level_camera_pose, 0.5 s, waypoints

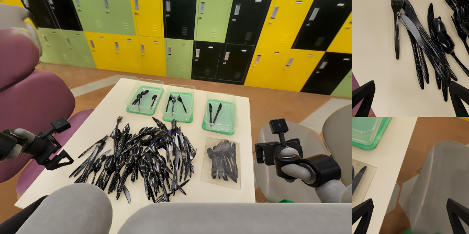R 345 523 358, 14 66 74, 98 -22 1, 89. L -394 538 334, 25 92 30, 76 0 -65, 89. Base. Camera 637, 0 72 70, 100 -1 0
R586631340514566574598478501089 L401634334525592530576500435089 B500500500

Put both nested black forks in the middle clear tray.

B525493496
